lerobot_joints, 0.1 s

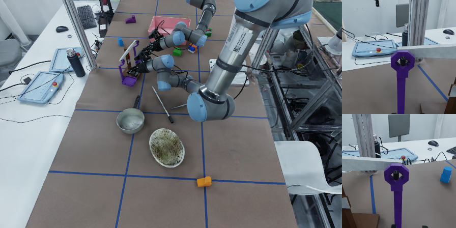R joints 22 -41 76 -85 47 91, 607 -56 126, 81 -24 -53, -29 -96 -1, 38. L joints -34 -123 -74 -154 -66 -47, 668 155 128, 82 -27 -50, -31 -95 0, 33. Camera 366 1136 1015, 2 -59 -81, -100 -4 0
{"right_j1.pos": 22.3, "right_j2.pos": -40.8, "right_j3.pos": 76.2, "right_j4.pos": -84.7, "right_j5.pos": 46.6, "right_j6.pos": 91.1, "right_grip.pos": 43, "left_j1.pos": -33.5, "left_j2.pos": -123.4, "left_j3.pos": -73.6, "left_j4.pos": -153.6, "left_j5.pos": -66.5, "left_j6.pos": -46.8, "left_grip.pos": 37}

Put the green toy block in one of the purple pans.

{"right_j1.pos": 17.4, "right_j2.pos": -50.1, "right_j3.pos": 91.2, "right_j4.pos": -94.6, "right_j5.pos": 47.6, "right_j6.pos": 97.2, "right_grip.pos": 60, "left_j1.pos": -26.9, "left_j2.pos": -114.6, "left_j3.pos": -87.0, "left_j4.pos": -151.1, "left_j5.pos": -62.6, "left_j6.pos": -44.9, "left_grip.pos": 56}
